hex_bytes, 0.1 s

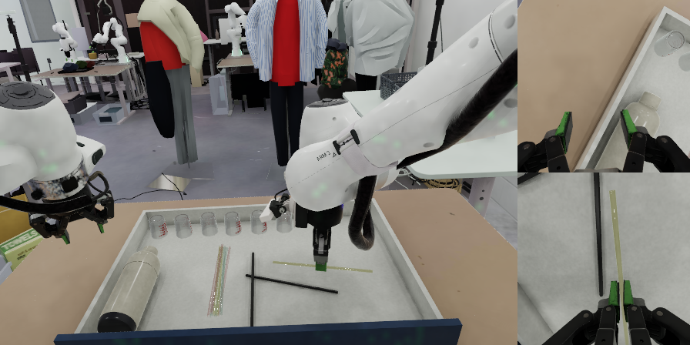R 99 499 561, -1 100 0, 20 0 98, 4. L -383 398 570, -20 91 37, 88 0 48, 55. Camera 556, -3 45 89, 100 7 0

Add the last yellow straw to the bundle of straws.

8927DA8017FD7F18EEFE780080080080080080053E
